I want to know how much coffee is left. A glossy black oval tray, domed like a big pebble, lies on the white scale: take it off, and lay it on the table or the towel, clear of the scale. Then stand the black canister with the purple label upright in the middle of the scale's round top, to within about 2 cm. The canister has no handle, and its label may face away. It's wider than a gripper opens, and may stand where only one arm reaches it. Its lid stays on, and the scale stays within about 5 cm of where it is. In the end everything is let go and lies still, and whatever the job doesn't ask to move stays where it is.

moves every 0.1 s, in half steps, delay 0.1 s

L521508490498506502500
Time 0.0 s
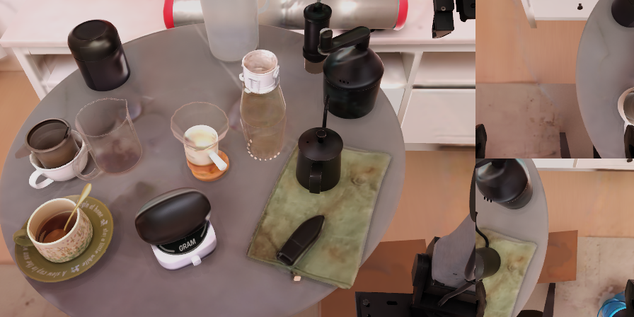C550 R564601381501589545600501496098 L345599395504587549600499493098

L541516481496512502500
L562522467496518504500
L569518461498518504500
L571516458498518504500
L548510470500510504500
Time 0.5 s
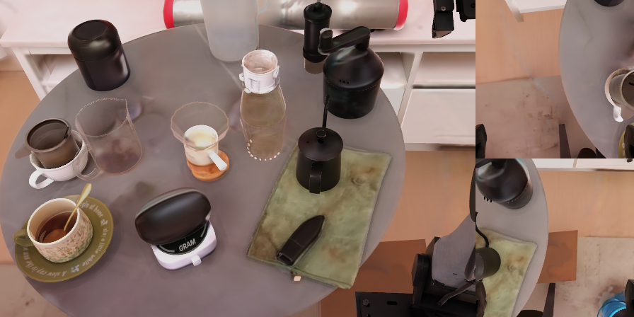C550 R564601381501589545600501496098 L356604390509589544598500480098

L548516472498510504500
L556520470496512504500
L567522465496516504500
L546514472500510504500
L544514473500508504500
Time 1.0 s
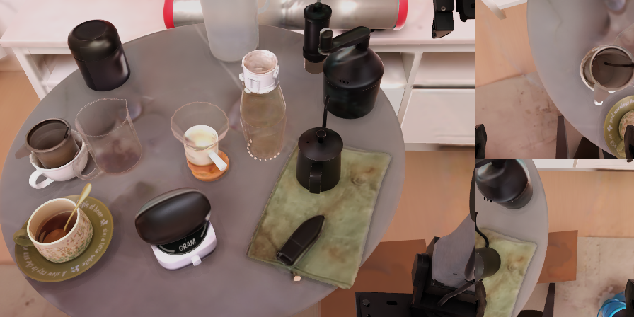C550 R564601381501589545600501496098 L369608383512592538594502466098

L552516470500510504500
L566520467498514502500
L546514476500508502500
L546516478500508502500
L554520474498510502500
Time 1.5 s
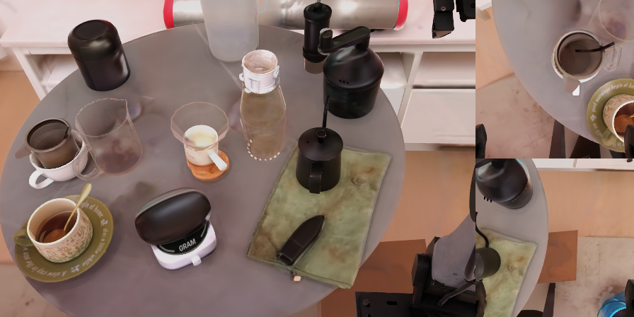C550 R564601381501589545600501496098 L381612376514593534589504455098

L568526469496514504500
L550522478496508504500
L551524480496508504500
L556524478498512504500
L568530471496516504500
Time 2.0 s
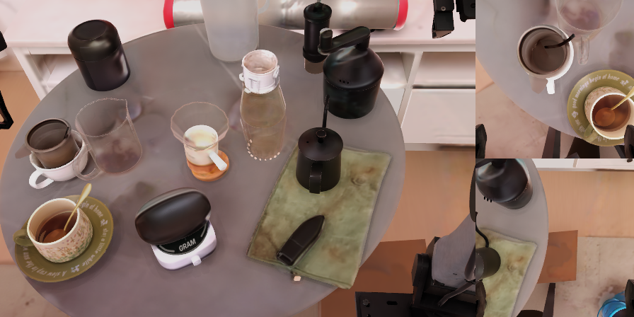C550 R564601381501589545600501496098 L393617370515594530583504444098

L548524478496510504500
L550524478496510504500
L558526475496512502500
L572532470496516504500
L552524478496512502500
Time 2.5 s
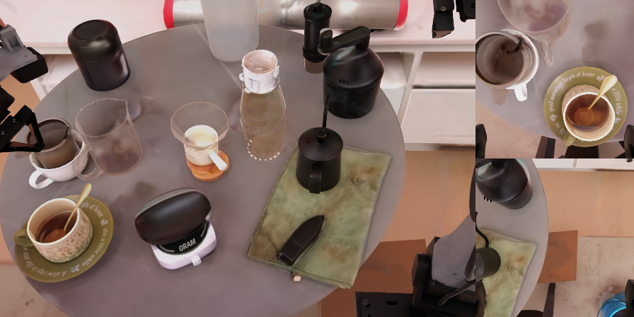C550 R564601381501589545600501496098 L406622364516596524575504434098

L552524478496512502500
L560522475496514500500
L576530468494520502500
L560518475496514500500
L564514477496514496500
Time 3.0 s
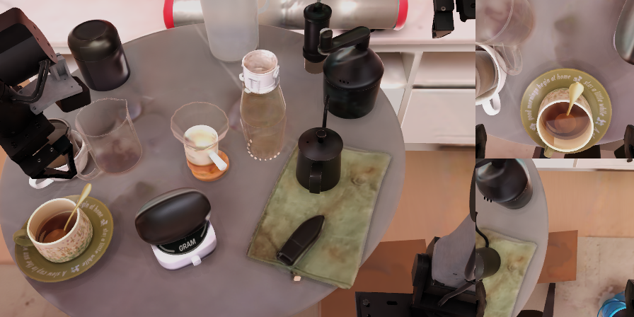C550 R564601381501589545600501496098 L417630359512597519566506425098

L574512476496516494500
L586520471494520496500
L564516475494516496500
L564516475494518496500
L572518474494522494500
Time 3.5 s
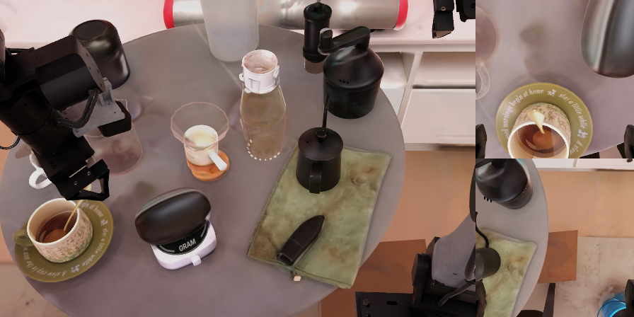C550 R564601381501589545600501496098 L428637354511598514559505419098

L580524472494524496500
L566522475494522498500
L555518482496518496500
L549512486496514494500
L545510486496512494500
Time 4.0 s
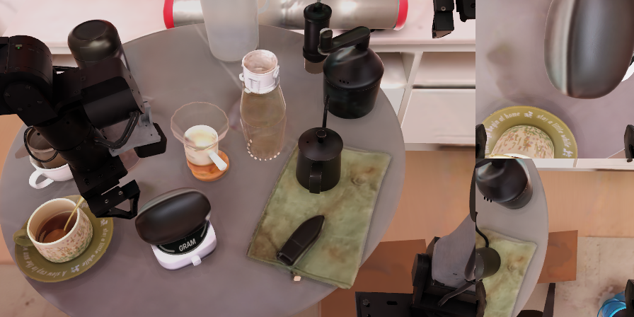C550 R564601381501589545600501496098 L439643351511599510550503413098

L541510489498510494500
L537506489498510494500
L533502489498508494500
L531502492498508494500
L531502492498508494500
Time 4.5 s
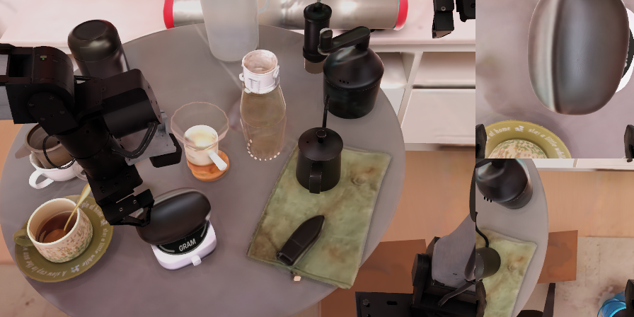C550 R564601381501589545600501496098 L443648350511599508547502412098

L531502492498508494500
L531500490498508494500
L527496490498506494500
L523492492499506492500
L521490492499504492500
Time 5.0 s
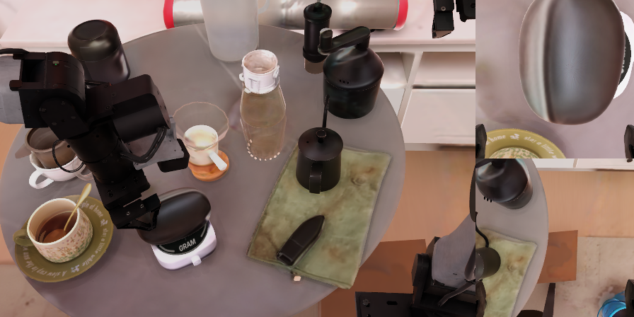C550 R564601381501589545600501496098 L445649350510599508545502411098

L517490493500504494500
L515490493500504494500
L515490493500504494500
L516490495498504496500
L512492497
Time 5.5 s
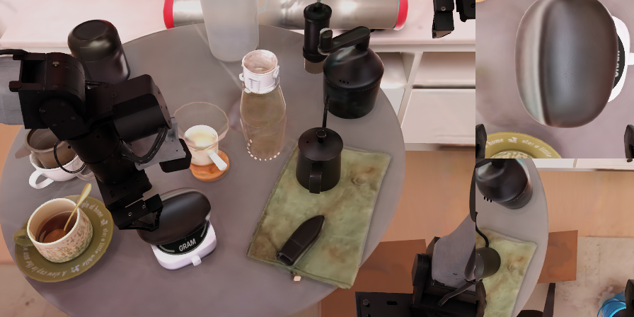C550 R564601381501589545600501496098 L446649349512599508545501410098

L506498498
L496506498
L496504498
L496504498
L496504500
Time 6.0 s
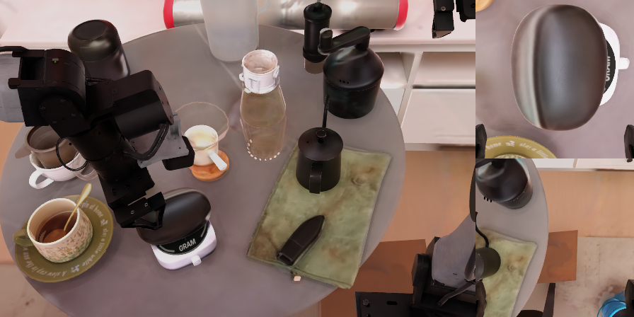C550 R564601381501589545600501496098 L448648349514599507543500410098

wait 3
L502514496500502500500
L504528494500504500500
L504548494
L493560492
L490552495
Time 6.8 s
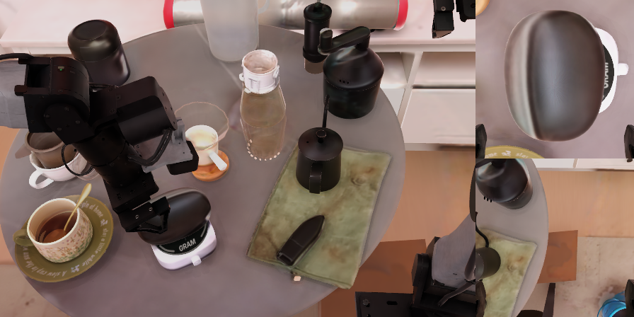C550 R564601381501589545600501496098 L449651349516599507542500409098

L490544495
L494538496
L492538497
L490536497
L490526497
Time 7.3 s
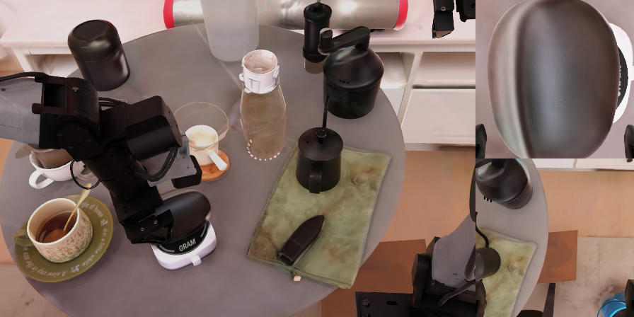C550 R564601381501589545600501496098 L449658348515599507542500409098

L492524497
L494526496
L492530497
L490532497
L490524497
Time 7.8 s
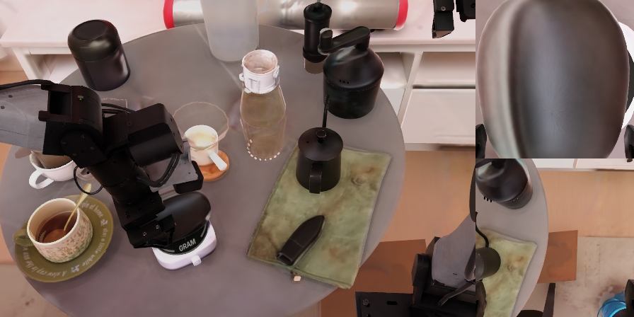C550 R564601381501589545600501496098 L449661348515599507542500409098

L492518497
L492514497
L494512496
L492512497
L492512497
L494510496
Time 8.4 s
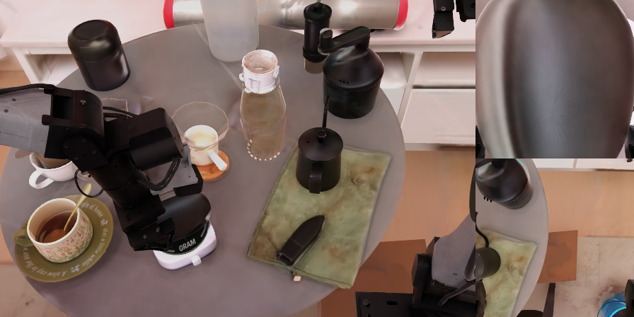C550 R564601381501589545600501496098 L448663348514599506542500409098

L498504498
hold
hold
hold
L500502500500500500470
L500502500500500500470
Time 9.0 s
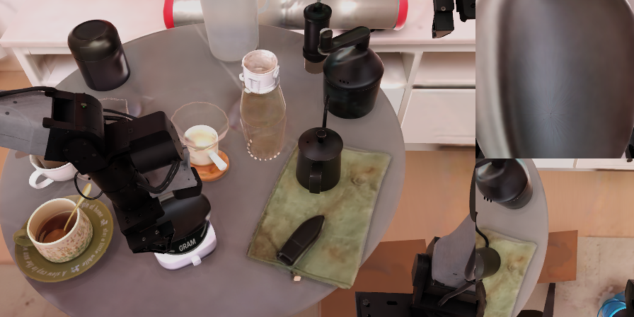C550 R564601381501589545600501496098 L448664348514599506542500409090

L498502500500500500479
L498502500500500500479
L498502500500500500479
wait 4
L498482500
L498464500
L489434509
L487406517
L475380542503504488490
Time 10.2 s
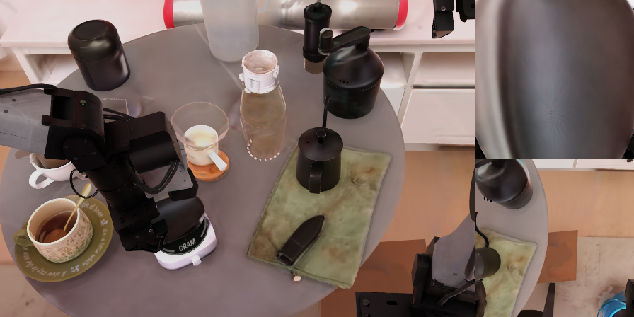C550 R564601381501589545600501496098 L443662346505600504541502409090

L465358565506504479490
L449352586506506477490
L441362591506508479490
L446390582507512483490
L452412574507514483490
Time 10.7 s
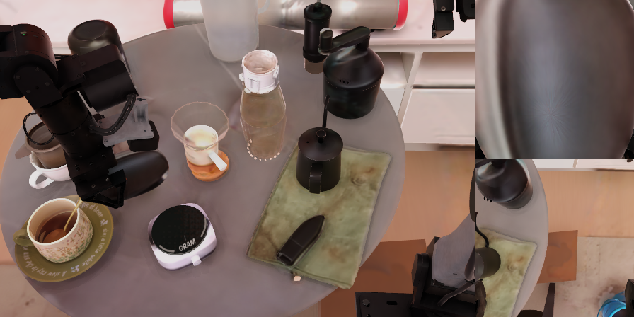C550 R564601381501589545600501496098 L429643361507600503541500409090

L455422566507514485490
L470432548507512485490
L472434550509512485490
L464436557509512485490
L453436572509512485490
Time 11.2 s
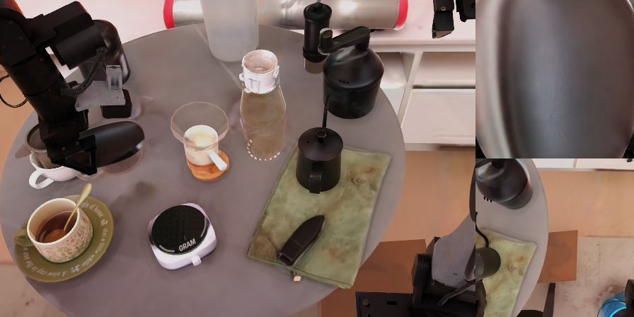C550 R564601381501589545600501496098 L421639371508600501535498407090

L466438557509510485490
L470442554509512485490
L464446559509514485490
L455448572509514487490
L466456557509512489490
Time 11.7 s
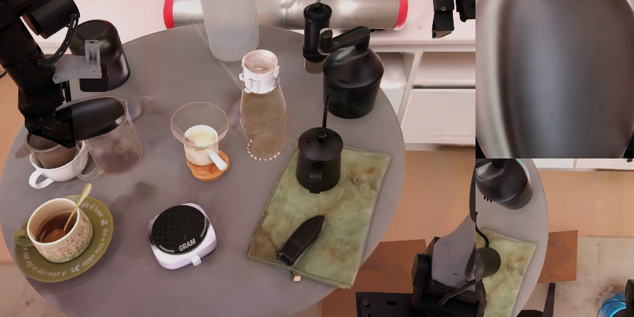C550 R564601381501589545600501496098 L412635382510599501532497405090

L470464558507514491490
L467474563504514494490
L458476577504514494490
L468476559506512494490
L470478558507514491490
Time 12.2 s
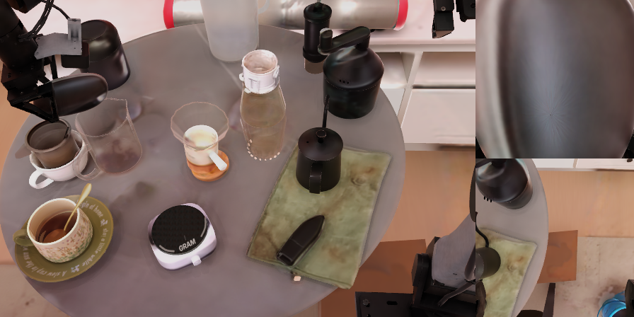C550 R564601381501589545600501496098 L402634396512599501527498404090

L467480563505516492490
L456484576505516492490
L466484559506514494490
L468490555506516494490
L464494559508516493490
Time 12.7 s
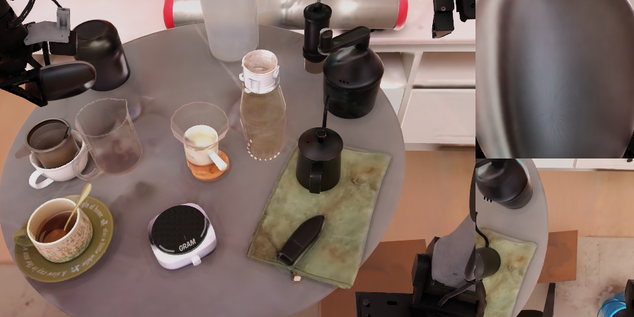C550 R564601381501589545600501496098 L395636406512599499520497402090

L457502570506516494490
L464496553506512494490
L468508547506514494490
L469518544507516491490
L462532551508518493490
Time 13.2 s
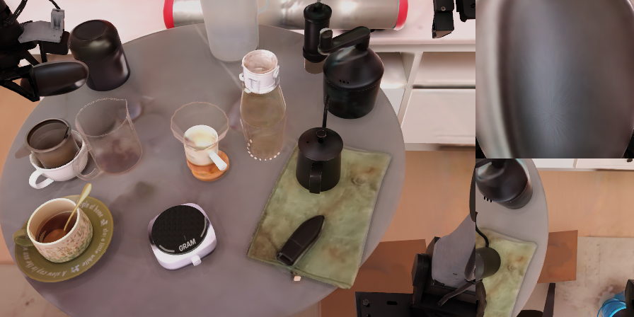C550 R564601381501589545600501496098 L387642416513599498511497401090

L469524537504514494490
L471538520502516496490
L475552514502516496490
L471566512500518496490
L475546508498512496490
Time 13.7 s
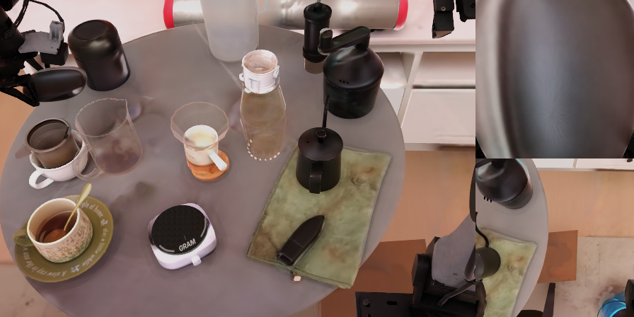C550 R564601381501589545600501496098 L382652422514599499502499400090

L478546504498514496490
L484542503502514494490
L486546501502512494490
L486542499498510496490
L488532501498508496490
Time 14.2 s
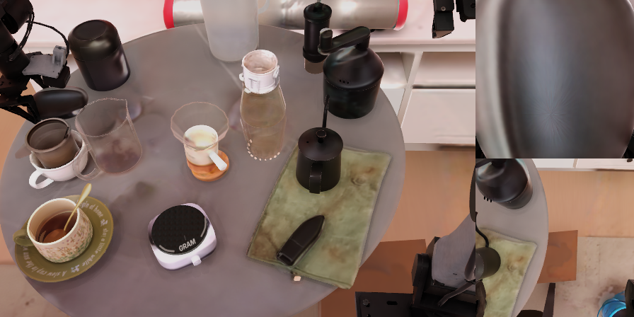C550 R564601381501589545600501496098 L379664422514599497494498400090

L492516503500506496490
L492510505
L494508504
L492512505
L492514503
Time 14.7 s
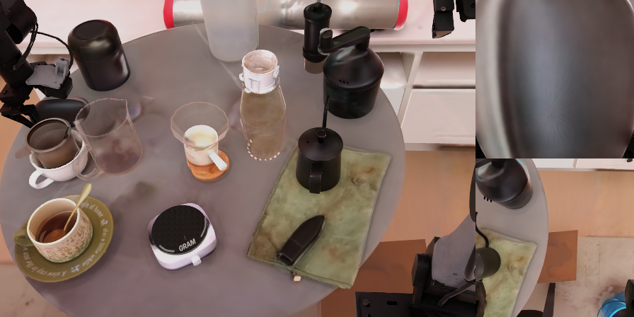C550 R564601381501589545600501496098 L378669422514599496489498401090

L492512503
L494512502
L494508504
L494504504
L492504503
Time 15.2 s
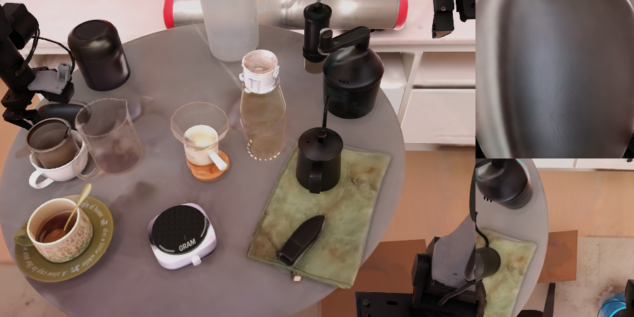C550 R564601381501589545600501496098 L378672422514599497489498401090

L492502503
L492504503
L492504503
L492502503
L494502500
L494502500
L494502500
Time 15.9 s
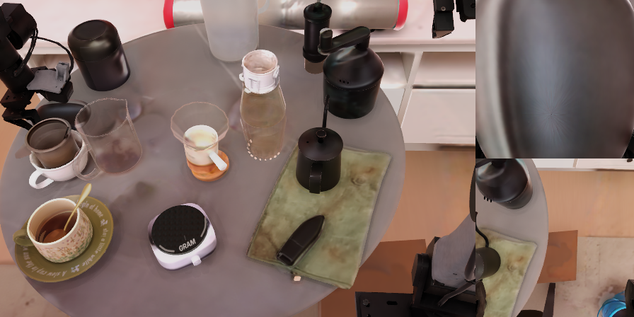C550 R564601381501589545600501496098 L378672422516599497490498401090

L494502500
L496502500
L496502500
L496502500
L496502500
L496502500
hold
L496502500
hold
L498488500500500502514
L498472500500500500509
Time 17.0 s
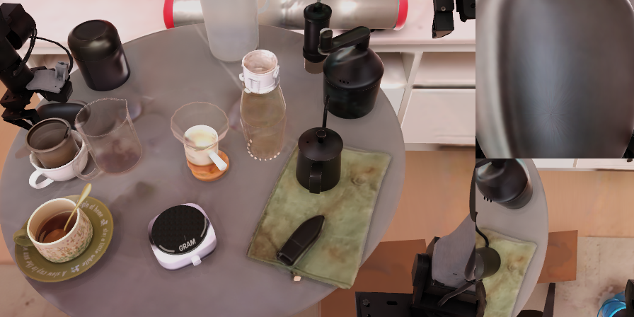C550 R564601381501589545600501496098 L377672422517599497490498401090

L498472504502500500507
L507468513506500498500
L513450517510502495500
L515434515508502495500
L515410517510502493500
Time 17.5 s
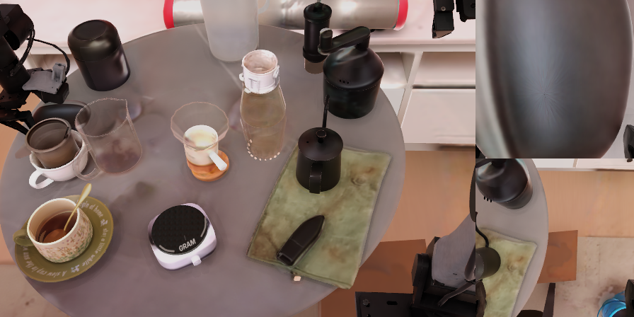C550 R564601381501589545600501496098 L375670420513599492491493401097

L518392523513502493500
L518396531517490483500
L519402539522478472500
L521408538521468464500
L525402540521464458500
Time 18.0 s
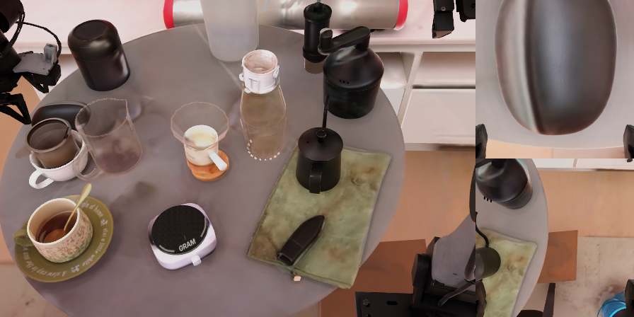C550 R564601381501589545600501496098 L374662423517598493497493400097

L534398546525462456500
L536398549525462454500
L538400549523462454500
L536406545521462454500
L538412545519462454500
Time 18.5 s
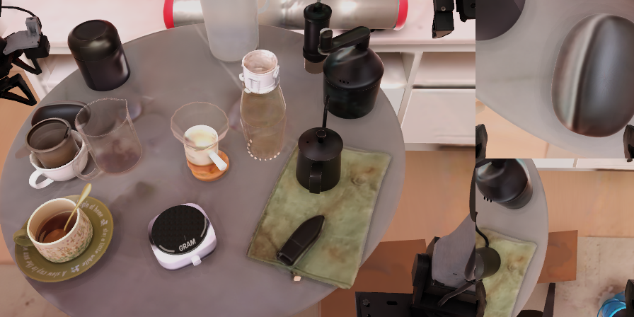C550 R564601381501589545600501496098 L375655433537592510524501403097

L539418539516462453500
L543430533512464453500
L544438525511466455500
L539440513507476463500
L536442503504484470500
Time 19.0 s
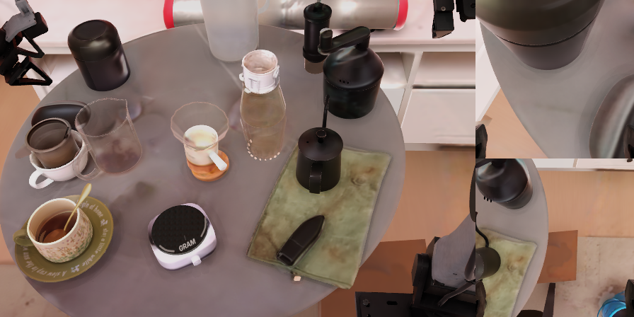C550 R564601381501589545600501496098 L378653442549583527545503410097

L536444503508490475500
L535446505510492479500
L536448501509496481500
L536446503509496483500
L536448503511498483500
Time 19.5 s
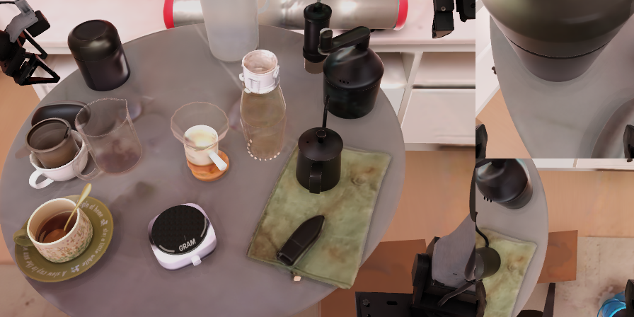C550 R564601381501589545600501496098 L380655444552579532553499415097

L538452501509500483500
L538452495507502485500
L536450493507504487500
L536450493507506489500
L536450493509506489500
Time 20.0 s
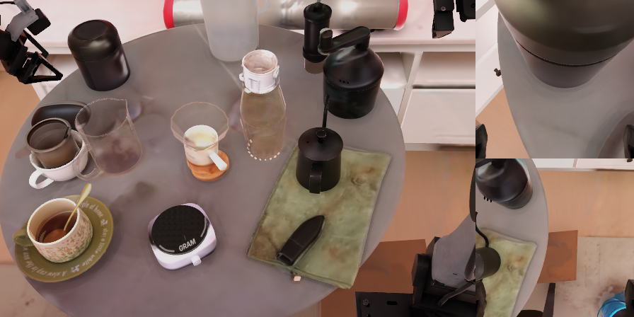C550 R564601381501589545600501496098 L380655446553578534556498418097

L536450493509508489500
L536450493509508489500
L528452494509506491500
L516458497508504493500
L508476497506502496500
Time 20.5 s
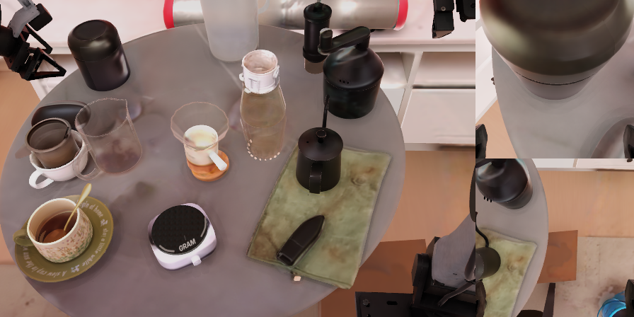C550 R564601381501589545600501496098 L384650445557575535554498416097

L502494500
hold
L498504500
L498504500
L498504500
L498504500
L498504500
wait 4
L517524513
L532542524
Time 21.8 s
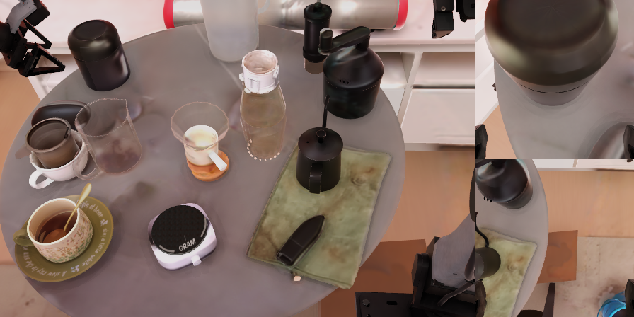C550 R564601381501589545600501496098 L385648445558573536554499416097

L531550518
L531566516488498503500
L526560520490496503500
L528552526494496502500
L522540524496496502500
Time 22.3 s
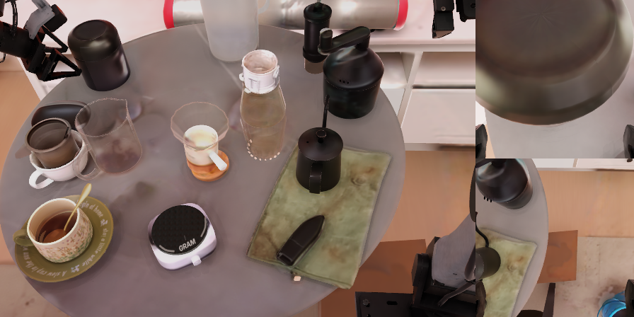C550 R564601381501589545600501496098 L392656448559572535552498415097

L520526527498496502500
L518516529
L516512529
L516514527
L514514523
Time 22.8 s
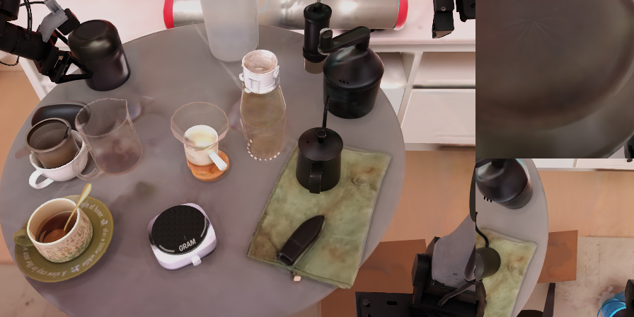C550 R564601381501589545600501496098 L395658450559573535553498415097

L516514523
L518512523
L520512521
L517512517
L513512513
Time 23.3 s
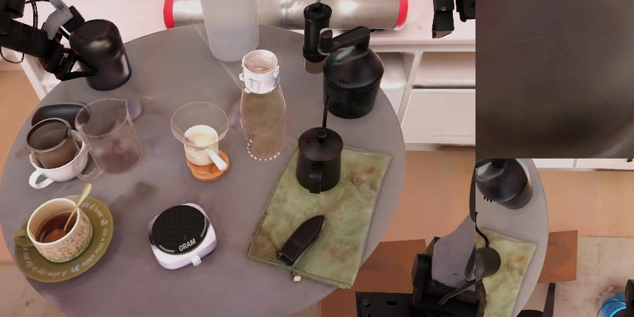C550 R564601381501589545600501496098 L397658452558573536554499416097

L511512511
L509514511
L509512511
L506512506
L502510502
